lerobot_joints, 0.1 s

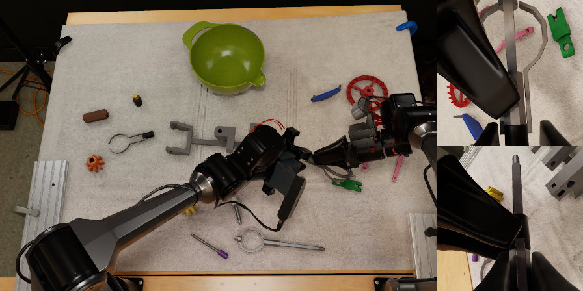R joints 2 91 -52 58 -65 -39, 269 -135 133, -4 91 -41, 63 -30 -72, 14. L joints -50 92 -56 10 11 72, 266 -99 134, 32 -71 -63, -64 33 -69, 25. Camera -33 17 968, 37 6 -93, 0 -100 -7
{"right_j1.pos": 2.4, "right_j2.pos": 91.0, "right_j3.pos": -52.0, "right_j4.pos": 58.0, "right_j5.pos": -65.1, "right_j6.pos": -39.4, "right_grip.pos": 14, "left_j1.pos": -50.2, "left_j2.pos": 92.0, "left_j3.pos": -55.8, "left_j4.pos": 9.9, "left_j5.pos": 10.9, "left_j6.pos": 71.8, "left_grip.pos": 26}

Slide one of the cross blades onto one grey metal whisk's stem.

{"right_j1.pos": 2.4, "right_j2.pos": 91.0, "right_j3.pos": -52.0, "right_j4.pos": 58.0, "right_j5.pos": -65.1, "right_j6.pos": -39.4, "right_grip.pos": 0, "left_j1.pos": -49.1, "left_j2.pos": 90.7, "left_j3.pos": -54.9, "left_j4.pos": 10.4, "left_j5.pos": 10.3, "left_j6.pos": 71.7, "left_grip.pos": 26}
